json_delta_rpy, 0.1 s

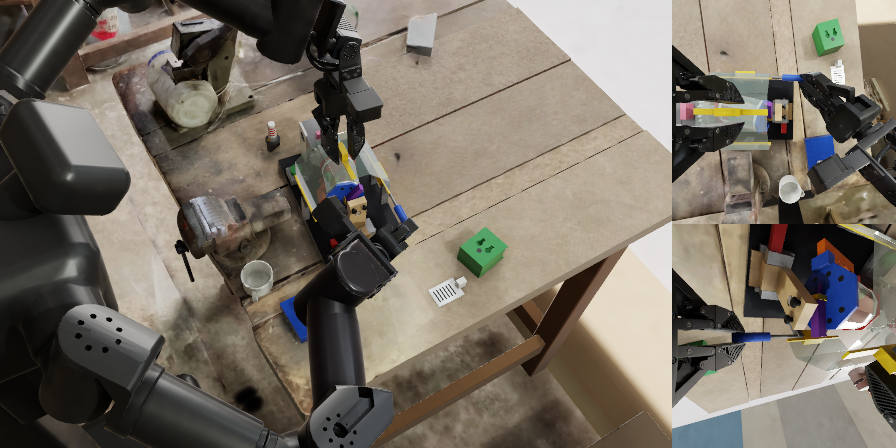R 586 -75 75, 72 38 -58, 65 -11 75, 15. L 528 70 184, -4 -17 -98, -99 13 2, 27. Camera 103 -640 1211, 27 47 -84, 87 -49 0

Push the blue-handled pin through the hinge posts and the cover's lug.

{"right": {"grip": 0.00}, "left": {"position": {"x": -0.4, "y": -0.2, "z": -0.1}, "grip": 0.27}}
